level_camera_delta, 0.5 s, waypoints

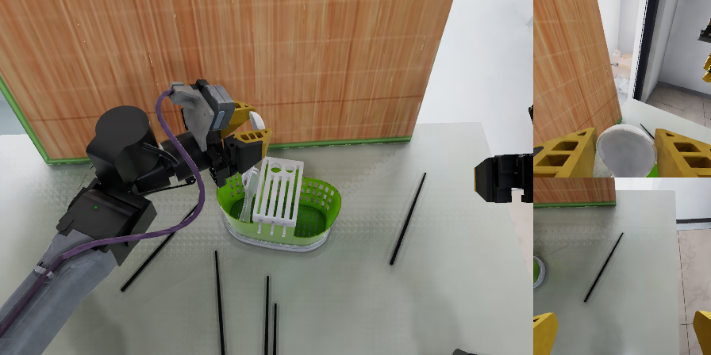R 365 534 263, -1 87 49, 100 -1 4, 93. L -18 477 318, 86 7 51, 51 -8 -86, 38. Camera 849, -1 90 44, 100 1 0

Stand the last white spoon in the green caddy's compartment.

R500500500 L468485484517499496462
